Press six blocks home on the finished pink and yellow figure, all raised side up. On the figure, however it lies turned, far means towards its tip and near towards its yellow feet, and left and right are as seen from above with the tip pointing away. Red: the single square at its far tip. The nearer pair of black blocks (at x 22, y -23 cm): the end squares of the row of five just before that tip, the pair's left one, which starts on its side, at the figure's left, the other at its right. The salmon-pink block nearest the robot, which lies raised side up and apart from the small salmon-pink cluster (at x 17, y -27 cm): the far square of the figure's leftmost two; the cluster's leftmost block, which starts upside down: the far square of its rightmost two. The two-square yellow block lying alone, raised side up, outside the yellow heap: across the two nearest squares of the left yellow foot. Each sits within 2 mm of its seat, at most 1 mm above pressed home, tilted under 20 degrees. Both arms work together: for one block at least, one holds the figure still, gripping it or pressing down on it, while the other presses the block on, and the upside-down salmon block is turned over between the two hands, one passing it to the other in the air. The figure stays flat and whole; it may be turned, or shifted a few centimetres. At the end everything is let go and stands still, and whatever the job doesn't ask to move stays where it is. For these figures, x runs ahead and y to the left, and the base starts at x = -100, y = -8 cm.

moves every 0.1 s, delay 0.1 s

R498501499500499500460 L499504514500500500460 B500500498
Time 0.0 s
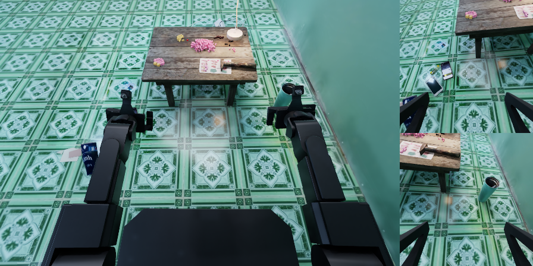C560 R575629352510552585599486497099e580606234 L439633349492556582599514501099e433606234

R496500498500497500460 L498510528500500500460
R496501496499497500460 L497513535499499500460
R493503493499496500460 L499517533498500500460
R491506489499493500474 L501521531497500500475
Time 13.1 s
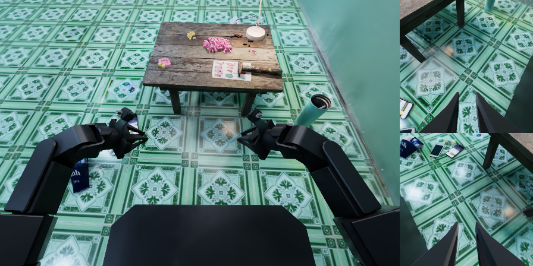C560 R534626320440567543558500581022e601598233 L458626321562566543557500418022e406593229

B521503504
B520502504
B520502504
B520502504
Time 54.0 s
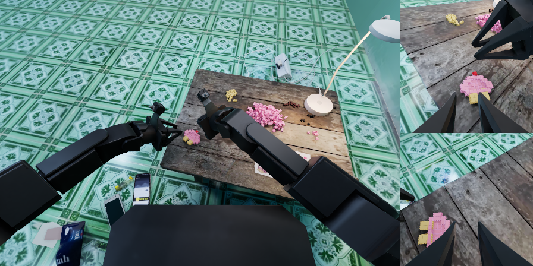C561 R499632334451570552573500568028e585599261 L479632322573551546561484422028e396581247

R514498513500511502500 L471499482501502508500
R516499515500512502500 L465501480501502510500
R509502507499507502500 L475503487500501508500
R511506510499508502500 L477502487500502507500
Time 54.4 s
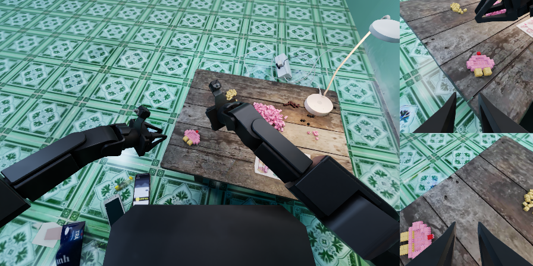C561 R507629341458568560583502556028e585599260 L467631317568558545561490421028e387574242

R517508517499512502500 L473501484501503508500
R518510517498513502500 L467503483501502510500
R518509519498513502500 L472504487500500508500
R519507522499514503500 L486503489500501505500
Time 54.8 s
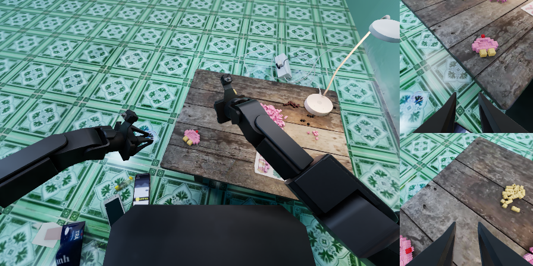C561 R515629348466567566591505542028e584600259 L457631313562564545560497420028e382568238

R517507520499512502500 L491503490500502504500
R518505523500513502500 L492504493500501503500
R519502527500514502500 L494504495
R515502524499512502500 L497504495
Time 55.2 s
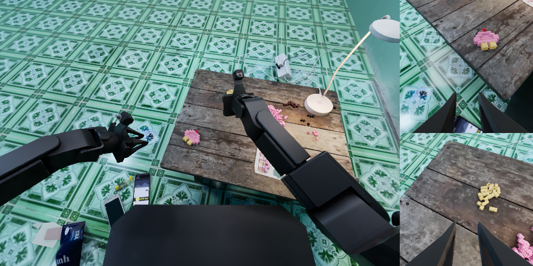C561 R524631356477566571597508523028e581600260 L455630311561566544560499420028e380565237

R514505522500511501500 L497504495
R513508519499511501500 L497504496
R508509514498508501500 L497504495
R504508512498505500500 L497503497
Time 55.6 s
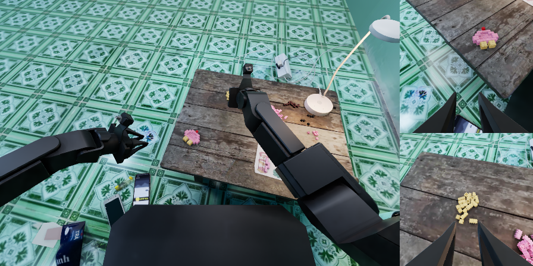C561 R531633364488566574599510507028e578600263 L454631310561566544559499420028e380565236

R503509511498505499500 L499502498
R501507507498504499500
R496506503
R495505502499500499500
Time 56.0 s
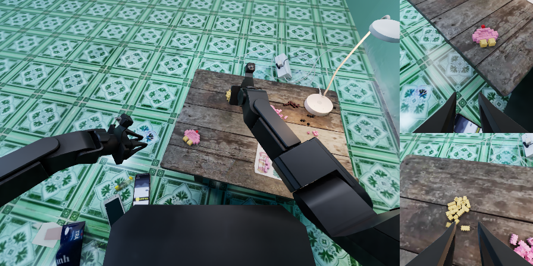C561 R534635367493567573600510501028e575599266 L454631310560567544559500419028e380565236

R495507502498500498500
R494507502497500498500
R493507503497500497500
R493507502498500497500
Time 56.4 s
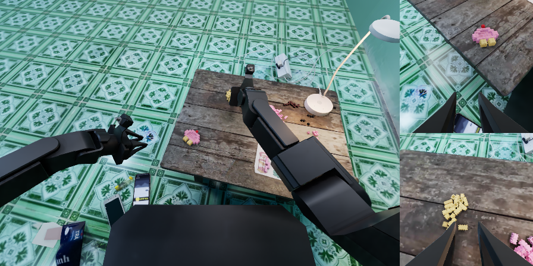C561 R535637367495570572600508499028e575598266 L454631310560567544559500419028e380565236

R493506501498499498500
R492506500498499498500
R492505501499499497500
R491504502
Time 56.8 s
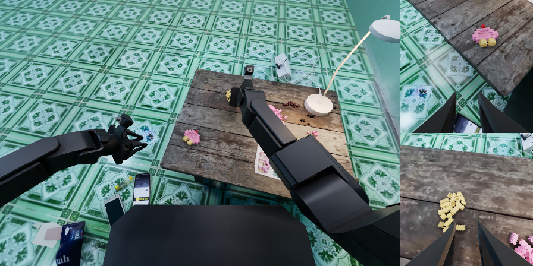C561 R536639367497571570600506498028e574598267 L454631310560567544559500419028e380565236

R490504501499499498500
R492504501
R491502502
R492501501
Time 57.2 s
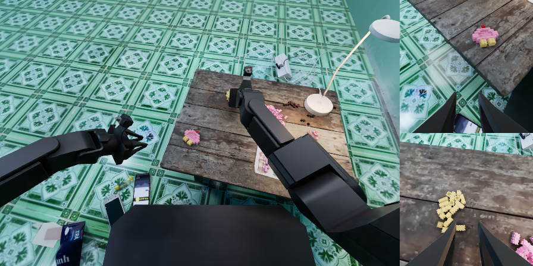C561 R535640367499572569600505497028e573598268 L454631310560567544559500419028e380565236

R491501501
R491500501
R491500501
R493500501
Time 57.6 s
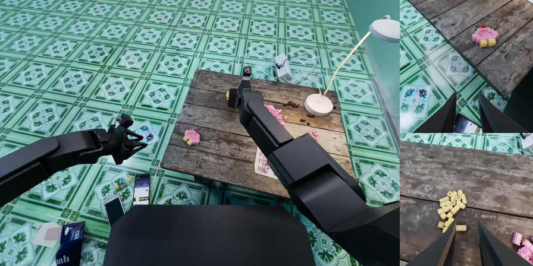C561 R534641367498572569600505497028e573598268 L454631310560567544559500419028e380565236

R498500501
hold
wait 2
R500503500499500499495
R499505500498500498495
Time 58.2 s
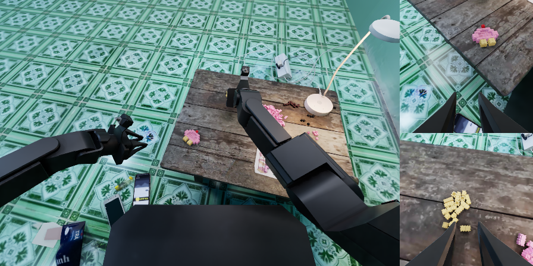C561 R533641367498572569600504498028e572598269 L454631310560567544559500419028e380565236

R498506500
R497505500498500499500
R498506500
R499505501498500498500
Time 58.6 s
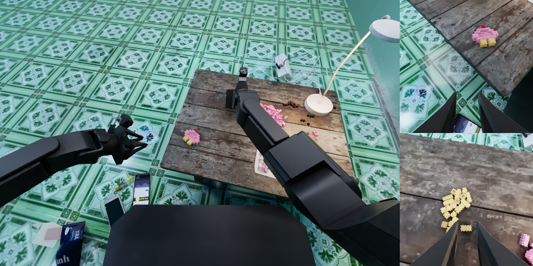C561 R533643367500574567600502498024e571597270 L454631310560567544559500419028e380565236

R499503500
hold
hold
hold
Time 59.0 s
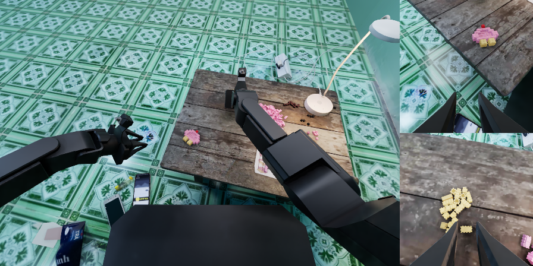C561 R533643368501575566600500498024e570597271 L454631310560567544559500419028e380565236

R499501500500500500486
R499501500500500500486
R499500500500500500493
hold
hold
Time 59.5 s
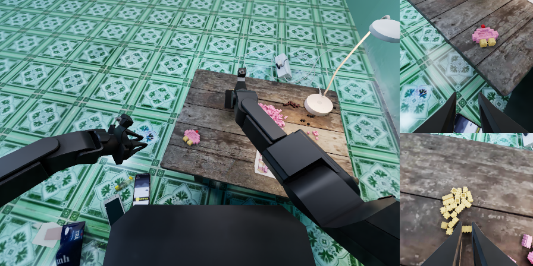C561 R533644368501575566600500498013e570597271 L454631310560567544559500419028e380565236

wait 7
R500497500
R500492500
R500491500
R500490501
R501487498
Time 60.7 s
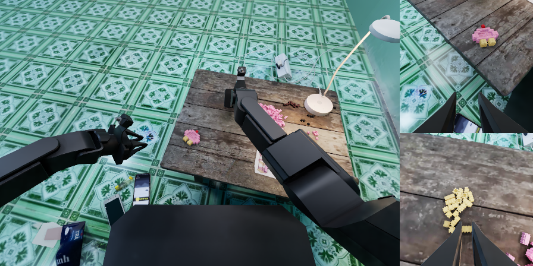C561 R532642367501575566600500498013e570597271 L454631310560567544559500419028e380565236

R500482495501501501500
R494479485502502502500
R493481475503503502500
R488492464501503503500
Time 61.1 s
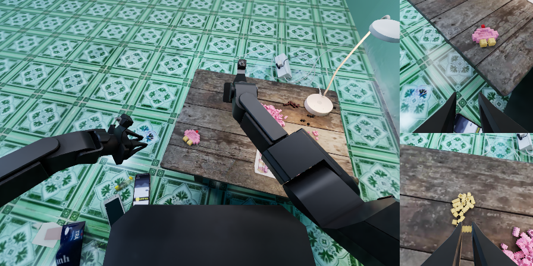C561 R530633365503574567600501495013e570597269 L454631310560567544559500419028e380565236

R487500459500503503500
R486499464501502502500
R485500464501502503500
R482503462500502504500
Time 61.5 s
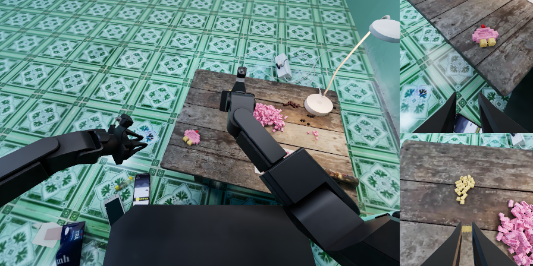C561 R528630353506573569599502489013e570602261 L454631310560567544559500419028e380565236

R480506458499502504500
R486506471
R487505472500501502500
R489503468501504502500
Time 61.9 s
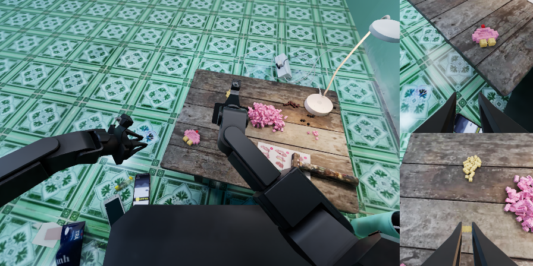C561 R523630342507572569599505485013e566606252 L454631310560567544559500419028e380565236

R481508457499503504500
R480512457498502503500e492509473
R485509465499502502500e496506480
R490506474
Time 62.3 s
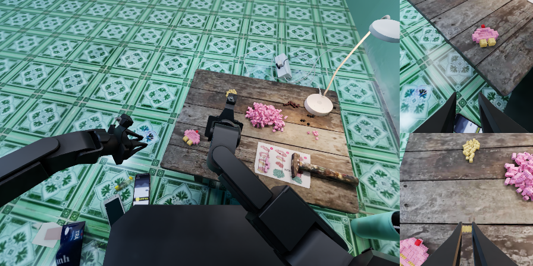C561 R517632329509572569598507480013e563609245 L454631310560567544559500419028e380565236

R492509477
R493510478498501501500
R495509483
R496508489
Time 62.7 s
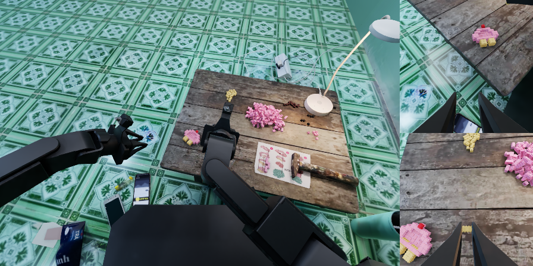C561 R515633322510571569597507478013e561610241 L454631310560567544559500419028e380565236

R499509492e506500501
R500512492497499500500e508500502
R500512495497497498500
R508511500498499497500
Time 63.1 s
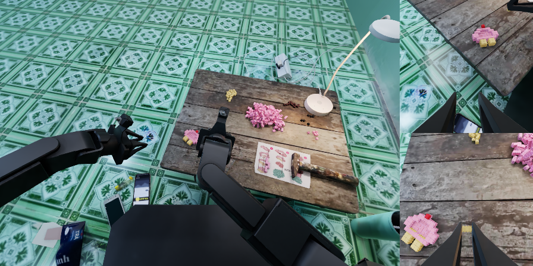C561 R512635320508572569597509479013e561610240 L454631310560567544559500419028e380565236

R508512500498499497500
R506511499498499498500
R506510499498499498500
R506510499498499498500e509498506
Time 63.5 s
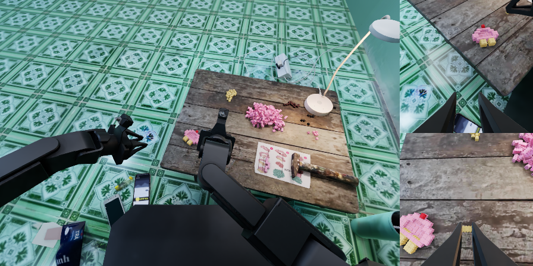C561 R512637320509573568598506480013e561610241 L454631310560567544559500419028e380565236

R506510499e509498507
R507508501
R506508499498500498500
R505508498
